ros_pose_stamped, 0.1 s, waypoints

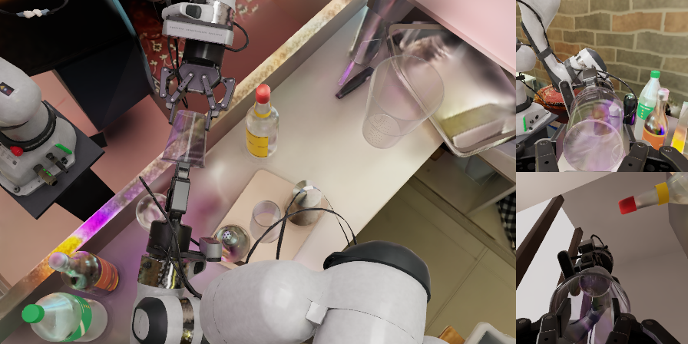R 126 50 347, 84 49 25, 6 37 -93, 48. L 185 84 367, -85 -47 -24, -49 87 0, 64. Camera -26 -257 1213, 25 21 -95, 64 -77 0
right_pose: {position: {x: 0.1261, y: 0.0504, z: 0.3471}, orientation: {x: -0.481, y: 0.380, z: -0.291, w: 0.735}}
right_gripper: {position: 0.0483}
left_pose: {position: {x: 0.1848, y: 0.0844, z: 0.3667}, orientation: {x: 0.199, y: -0.763, z: 0.156, w: 0.595}}
left_gripper: {position: 0.0642}

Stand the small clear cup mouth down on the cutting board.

right_pose: {position: {x: 0.1255, y: 0.0505, z: 0.3474}, orientation: {x: -0.478, y: 0.379, z: -0.290, w: 0.737}}
right_gripper: {position: 0.0480}
left_pose: {position: {x: 0.1747, y: 0.0783, z: 0.3634}, orientation: {x: 0.201, y: -0.763, z: 0.156, w: 0.594}}
left_gripper: {position: 0.0643}
